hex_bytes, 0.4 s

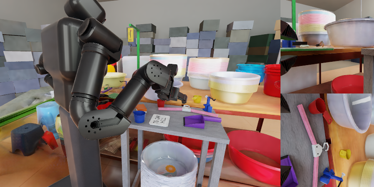R 188 250 725, 38 57 73, 88 1 -47, 94. L -265 350 1071, 82 3 57, -4 100 1, 31. Camera 360, 0 28 96, 100 0 0

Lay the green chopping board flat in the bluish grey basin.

8008008008008008000007FC83E7F284C7C37B5AC2
